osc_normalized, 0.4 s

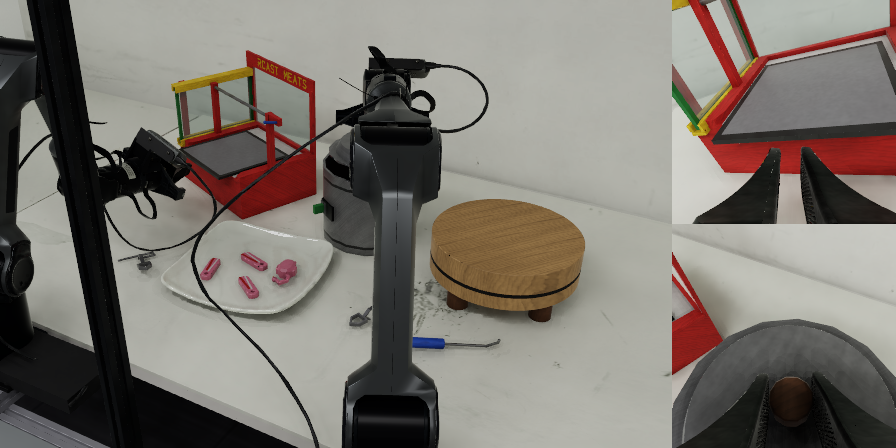R 537 -20 206, 70 37 -60, 47 -88 0, 24. L 445 338 90, 97 -8 -22, -15 -94 -30, 11. Camera -546 -541 711, 76 42 -50, 49 -87 0

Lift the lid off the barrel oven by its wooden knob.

[-0.002, -0.294, 0.063, -0.002, -0.007, -0.122, 1.00, 0.002, 0.003, -0.011, -0.181, 0.023, 0.054, 0.83]
